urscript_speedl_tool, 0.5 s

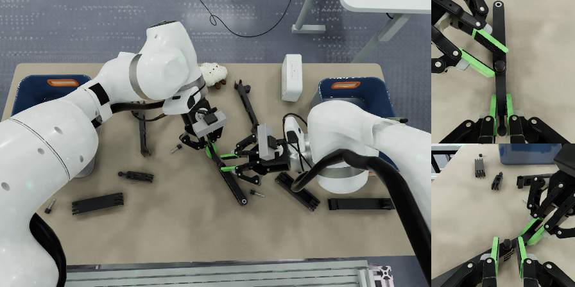R 51 667 179, -91 41 -1, -1 1 100, 28. L 9 695 222, 33 76 -56, -85 -2 -52, 14. Camera 717, 3 94 33, 100 -3 0

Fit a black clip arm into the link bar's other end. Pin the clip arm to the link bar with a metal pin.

speedl(in_tool([-0.001, 0.001, 0.000, 0.00, 0.00, 0.00]), a=5) # right
rq_move(176) # right
speedl(in_tool([0.034, 0.007, -0.058, 0.00, -0.02, -0.06]), a=5) # left
rq_move(176) # left
